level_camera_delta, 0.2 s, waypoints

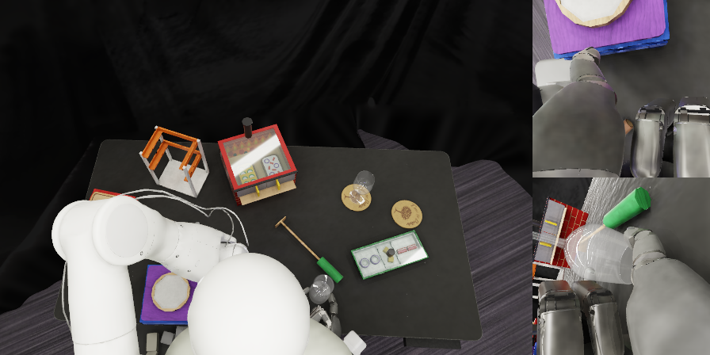R 142 1122 215, 23 5 97, 94 24 -23, 53, tips -54 -67 202, -53 -132 200, -28 -76 99, -8 -78 92, 10 -84 81. L -147 1074 254, -65 76 2, 66 55 51, 95, tips -58 47 200, -61 161 198, -19 77 101, 2 79 94, 20 86 84. Camera 1165, -1 89 46, 100 1 0

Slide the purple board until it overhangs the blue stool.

R500481500500500500456i500500500 L500500500
